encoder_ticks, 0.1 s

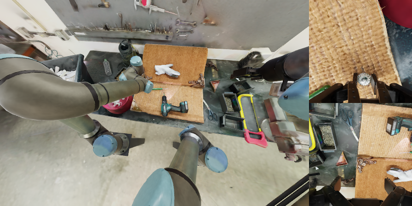R joints 45 -127 112 -96 -71 -41, 375 -365 409, 46 1 -89, 0 100 1, 88. L joints 62 -72 115 -134 -91 -3, 517 180 39, 0 -1 -100, 42 91 0, 30. Camera 72 -3 758, 37 8 -93, 10 -99 -5
2564,607,3318,957,1240,1587,88,2752,1225,3361,524,1016,2017,30

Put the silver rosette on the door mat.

2564,607,3318,957,1240,1587,88,2749,1214,3357,544,1021,2020,45
